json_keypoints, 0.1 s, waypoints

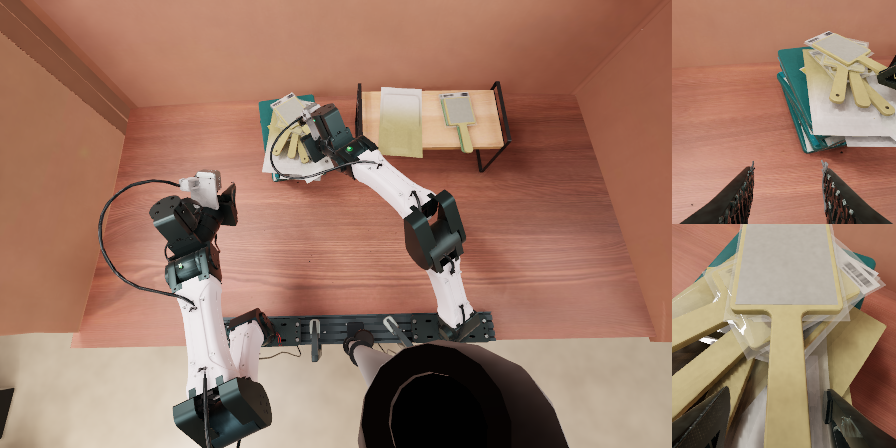R 517 105 158, 63 44 -64, 56 -83 -1, 50. L 328 304 243, 89 -12 -44, -13 -99 1, 40. Camera 16 35 900, 31 1 -95, -2 -100 -2
{"right": {"points": [441.6, 52.9, 234.8, 497.3, 134.1, 158.0, 537.0, 76.2, 157.5]}, "left": {"points": [221.3, 318.6, 295.7, 324.4, 274.7, 243.5, 332.2, 333.7, 243.1]}}

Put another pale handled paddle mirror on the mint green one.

{"right": {"points": [441.1, 52.7, 234.7, 511.4, 113.5, 158.2, 522.7, 97.0, 158.0]}, "left": {"points": [221.6, 318.8, 295.6, 324.5, 274.5, 243.1, 332.5, 334.0, 243.1]}}
